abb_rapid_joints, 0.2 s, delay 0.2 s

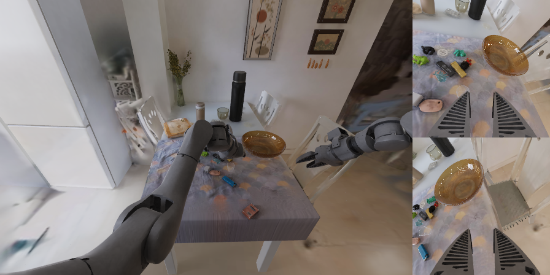R joints -20 -52 -2 -73 83 -78 -16, 638 -436 141, 54 21 -82, -16 -93 -34, 49. L joints 16 -16 15 -77 -49 64 40, 691 -134 141, 58 -37 -72, -16 -92 34, 50. Base. Head 0 33. Camera 48 26 664, 84 -1 -54, 0 -100 0
T_ROB_R: MoveAbsJ [-19.6,-52.4,-1.8,-73.1,83.0,-77.8,-15.8], vmax, fine, tool0;
T_ROB_R: g_MoveTo 49.4;
T_ROB_L: MoveAbsJ [16.3,-15.5,15.5,-77.1,-48.5,64.1,40.4], vmax, fine, tool0;
T_ROB_L: g_MoveTo 49.6;
Set_base [0.0,0.0,0.0];
Set_head [0.0,32.9];

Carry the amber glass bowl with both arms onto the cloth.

T_ROB_R: g_MoveTo 49.5;
T_ROB_L: g_MoveTo 50.2;
Set_base [19.1,-4.8,0.2];
